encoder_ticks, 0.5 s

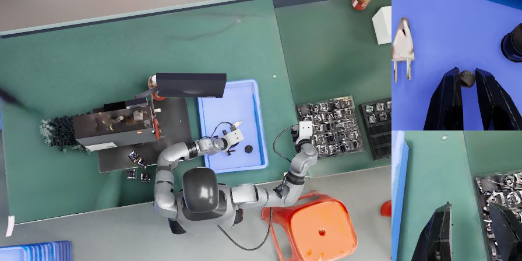R joints 2 -52 -51 -11 20 71 46, 240 -408 149, 76 -6 -65, -8 -100 0, 35. L joints -79 5 -86 22 -77 37 11, 241 -172 16, 18 -63 -76, -96 -28 1, 14. Camera -73 42 2013, 19 -3 -98, -14 -99 0
2068,1458,1463,1925,2279,2861,2576,35,1146,2107,1071,2294,1174,2464,2177,14

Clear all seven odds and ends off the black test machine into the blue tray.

2068,1458,1463,1925,2279,2861,2576,36,1164,2101,1090,2306,1216,2454,2164,27
